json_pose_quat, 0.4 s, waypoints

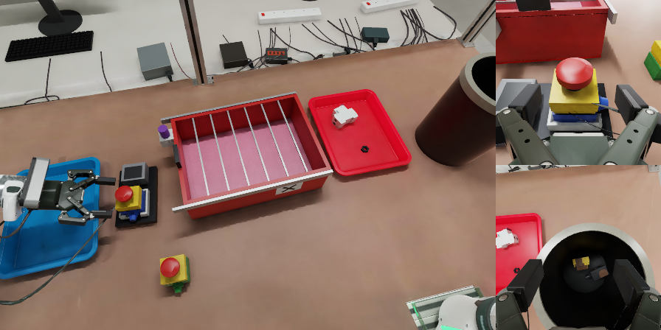R 543 -770 358, 50 -6 -87, -11 -99 0, 82. L 493 294 106, -7 -89 -45, -100 7 0, 83. Camera 143 -7 790, 47 -10 -88, -22 -98 -1
{"right": {"position": [0.543, -0.770, 0.358], "rotation": [0.014, 0.964, -0.054, 0.259], "gripper": 0.082}, "left": {"position": [0.493, 0.294, 0.106], "rotation": [0.385, 0.581, -0.622, 0.356], "gripper": 0.083}}

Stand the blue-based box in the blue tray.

{"right": {"position": [0.543, -0.770, 0.359], "gripper": 0.083}, "left": {"position": [0.498, 0.288, 0.070], "rotation": [0.393, 0.576, -0.617, 0.365]}}
